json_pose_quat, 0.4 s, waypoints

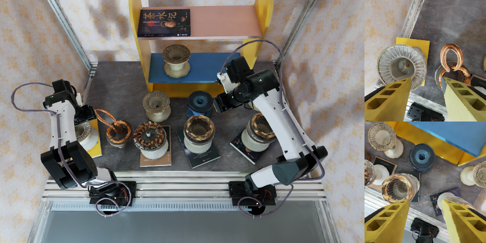R 272 -174 282, 35 16 -92, 43 -90 0, 56. L 266 425 166, 26 13 -96, 43 -90 0, 52. Camera -177 -13 949, 48 1 -87, 0 -100 -1
{"right": {"position": [0.272, -0.174, 0.282], "rotation": [0.042, -0.956, -0.217, -0.194], "gripper": 0.056}, "left": {"position": [0.266, 0.425, 0.166], "rotation": [0.034, -0.965, -0.218, -0.143], "gripper": 0.052}}

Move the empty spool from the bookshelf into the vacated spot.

{"right": {"position": [0.271, -0.174, 0.282]}, "left": {"position": [0.284, 0.362, 0.182], "rotation": [0.031, -0.979, -0.121, -0.159]}}
